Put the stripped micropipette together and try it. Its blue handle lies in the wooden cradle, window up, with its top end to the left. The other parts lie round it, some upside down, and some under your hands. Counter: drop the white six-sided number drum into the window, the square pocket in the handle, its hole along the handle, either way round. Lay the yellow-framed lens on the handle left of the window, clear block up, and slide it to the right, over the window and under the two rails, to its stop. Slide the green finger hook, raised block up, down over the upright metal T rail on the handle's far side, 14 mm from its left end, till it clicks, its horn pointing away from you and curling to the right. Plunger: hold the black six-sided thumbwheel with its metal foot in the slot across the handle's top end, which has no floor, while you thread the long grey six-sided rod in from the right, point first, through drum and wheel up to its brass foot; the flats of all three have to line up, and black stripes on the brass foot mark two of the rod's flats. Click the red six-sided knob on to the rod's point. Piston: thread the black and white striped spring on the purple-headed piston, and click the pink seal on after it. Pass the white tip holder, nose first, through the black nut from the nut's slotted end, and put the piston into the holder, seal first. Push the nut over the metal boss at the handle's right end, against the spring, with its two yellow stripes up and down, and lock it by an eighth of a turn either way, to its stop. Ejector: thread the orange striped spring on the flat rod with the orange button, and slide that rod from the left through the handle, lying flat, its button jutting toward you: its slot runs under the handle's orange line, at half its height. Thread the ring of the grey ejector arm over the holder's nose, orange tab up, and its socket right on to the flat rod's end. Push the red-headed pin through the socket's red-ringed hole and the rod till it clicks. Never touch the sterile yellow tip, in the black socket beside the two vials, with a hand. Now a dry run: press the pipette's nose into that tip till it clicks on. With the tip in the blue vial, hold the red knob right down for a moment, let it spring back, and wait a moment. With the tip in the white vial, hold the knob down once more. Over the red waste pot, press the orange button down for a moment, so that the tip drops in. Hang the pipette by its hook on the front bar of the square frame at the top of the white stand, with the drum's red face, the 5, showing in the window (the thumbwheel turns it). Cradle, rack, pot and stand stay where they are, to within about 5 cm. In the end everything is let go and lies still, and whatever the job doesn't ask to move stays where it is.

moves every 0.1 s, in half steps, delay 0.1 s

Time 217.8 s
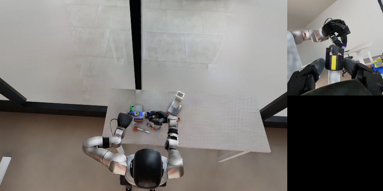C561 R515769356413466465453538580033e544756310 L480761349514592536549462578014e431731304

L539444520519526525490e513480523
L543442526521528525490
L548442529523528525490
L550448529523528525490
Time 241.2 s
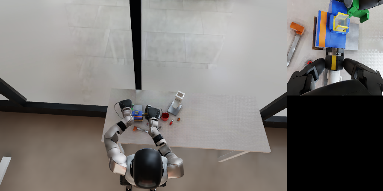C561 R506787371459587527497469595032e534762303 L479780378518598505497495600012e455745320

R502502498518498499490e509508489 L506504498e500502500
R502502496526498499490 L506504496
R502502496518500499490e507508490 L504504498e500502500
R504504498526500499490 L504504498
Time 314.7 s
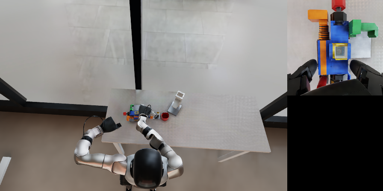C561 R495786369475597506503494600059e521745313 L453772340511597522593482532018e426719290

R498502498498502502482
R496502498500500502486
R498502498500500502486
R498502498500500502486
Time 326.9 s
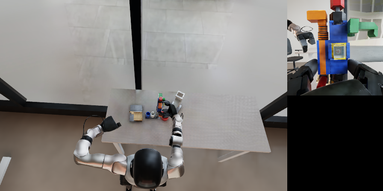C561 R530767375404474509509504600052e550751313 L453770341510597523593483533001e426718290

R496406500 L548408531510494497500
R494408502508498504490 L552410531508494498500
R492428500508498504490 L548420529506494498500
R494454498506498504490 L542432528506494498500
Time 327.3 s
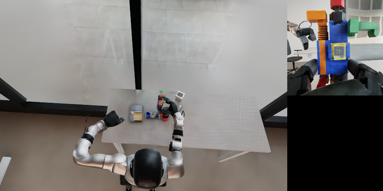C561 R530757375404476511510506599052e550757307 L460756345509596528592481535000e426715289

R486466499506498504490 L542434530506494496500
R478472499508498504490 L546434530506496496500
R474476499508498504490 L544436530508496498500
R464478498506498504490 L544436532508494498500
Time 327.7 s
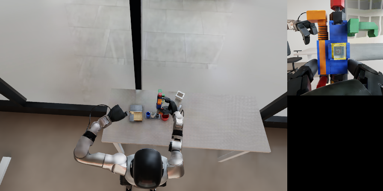C561 R528755375404476511510506599052e549757307 L468745350509595531591480536000e427715293

R456482498506498504490 L546436534508494498500
R454482499508498502490 L544438534508494498500
R452482501508498502490 L544440536508494498500
R452482499508498502490 L544440538508492498500
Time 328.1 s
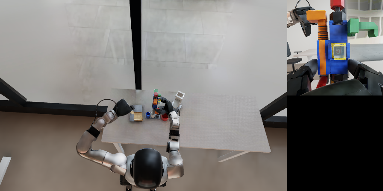C561 R520754375404475512510507599052e545758307 L477734356508593535590478538000e430716301

R452482499508498502490 L544440538508492498500
R460488498508498502490 L544442540508492498500
R470498500508498502490 L548444543508492498500e543502558
R474500499510496501490 L546448541508492498500e547500555
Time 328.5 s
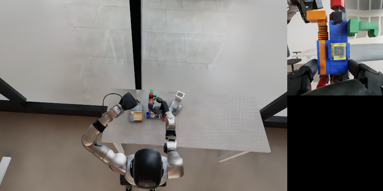C561 R514755375404475512510508599052e542759307 L486727362509592537589476539000e435716309

R482496499508498502490 L547452545510490499500
R488486499510498501490 L549450547512490499500
R492478498510498503490 L551456547512490499500
R492478498510496503490 L547472545508490500500
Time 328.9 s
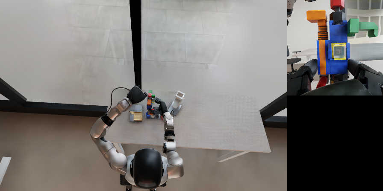C561 R513758375404475512511507599052e541759307 L496720369508591541588474540000e444715318

R492480498508496504490 L542482542508492500500
R492480498508496504490 L538486538508494500500
R494480498508498502490 L532484530510494499500
R494484500506498502490 L525484523508496500500
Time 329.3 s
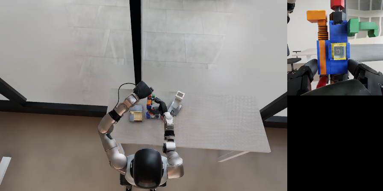C561 R512757375404475511510506599052e541759307 L503718375507590543586473543000e453714323

R496488500 L521490517508496500500
R498496500 L519496513508498500500
L517496511508498502500
L515496509506500502500
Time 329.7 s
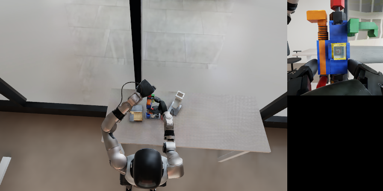C561 R512755375404474510509503600052e541759307 L507719378506589545585472544000e457714325

L515498509506500502500
L516496507508500500500
L516496505508500500500
L512494503
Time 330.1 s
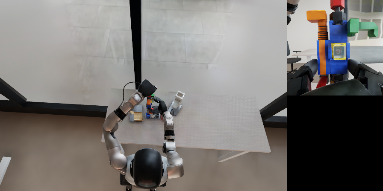C561 R512755375404474510509503600052e541759307 L508721380506589546585471545000e458715325

L508492502
L508490500
L508490500
L508488500
L508488500
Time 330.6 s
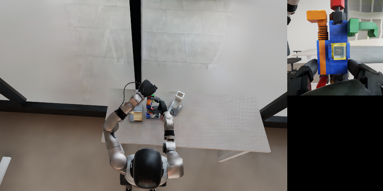C561 R512755375404474510509503600052e541759307 L509721380506588546584471545000e459715326

L506490498
L504492498
L502494498
L502494500
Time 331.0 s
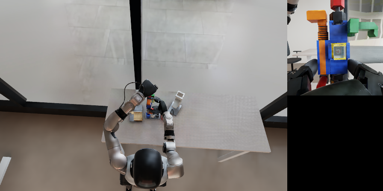C561 R512755375404474510509503600052e541759307 L509720380506588547585470545000e459715326

hold
hold
hold
hold
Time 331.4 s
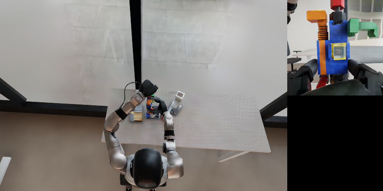C561 R512755375404474510509503600052e541759307 L510720380506588548585470544000e459715326

R500510498 L500514500
R502518498 L502528498500502500500
R502528498 L500538498
R502536498 L498540500
R502538500 L496538502
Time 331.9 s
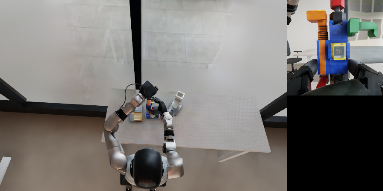C561 R512759375404473509509504600052e541759307 L510725380507588548585470543000e458717326

R502536500 L498534502
R502528500 L498526500
R502518500 L498522500
R504508502 L498520500
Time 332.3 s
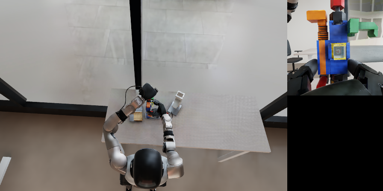C561 R511765374404473509508505600052e541758307 L510729380507587548585470543000e458720326

R504502502 L496520502
R504498502 L498520500
R504496502 L498520500
R502496502 L498520500
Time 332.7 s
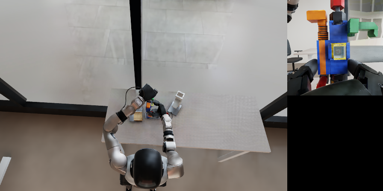C561 R511765374404473509508505600052e541758308 L510732380507587548585470543000e457721326

R504496502 L498522500
R502498502 L500518500
L500522500
L498524500
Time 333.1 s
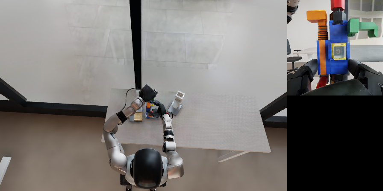C561 R511765374404474509508504600052e541758308 L510734380507587549585469543000e457722326

L498520498
L498516498
L498512498
L498512498
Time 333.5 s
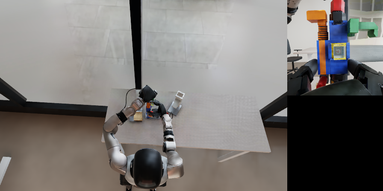C561 R511765374404474509509504600052e541758308 L510735380507587549585469543000e457723326

L498512498
L498512498
L498510498
L498508500
L498508500
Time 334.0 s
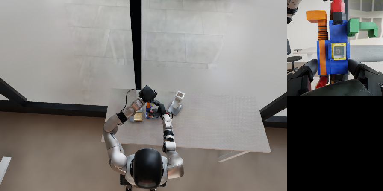C561 R511765374404474509509504600052e541758308 L510735380507587549585469543000e457723326

L498506500
L500506498
L500506498
L500504500
L498504500
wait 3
L500494500
L500486500
L500480500
L500472500
L500468500
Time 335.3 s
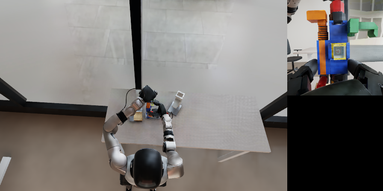C561 R511765375404474509509503600052e541758308 L510735380505588547586472543000e457722326

L500464500
R502504500 L502468502
R502506500 L502472502506500496500
R502508500 L502474504506500496500
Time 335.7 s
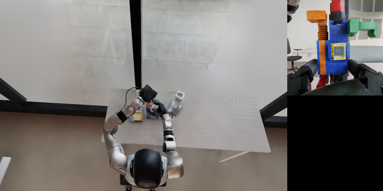C561 R511764375404474509508502600052e541758308 L509734380504589546586473544000e457721326

R502508500 L504474502506500496500
R502506498 L504474504506500496500
L504476502506500494500
L502480502506500496500
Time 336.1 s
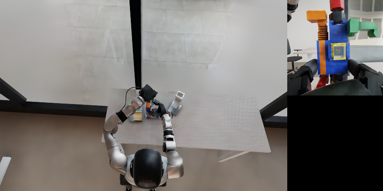C561 R511764375404474509509503600052e541758308 L509732380505588547586473544000e457721326

R500504500 L502488502
R500504498 L500492502
R500504498 L500494500
L500496500
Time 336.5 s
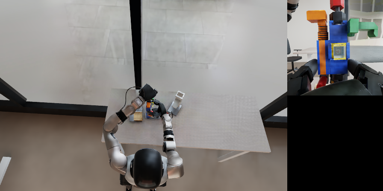C561 R512764375404474509509503600052e541758308 L510731380506588548585471543000e457721326

hold
hold
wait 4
R500488500 L502484500
R500472500 L502466500
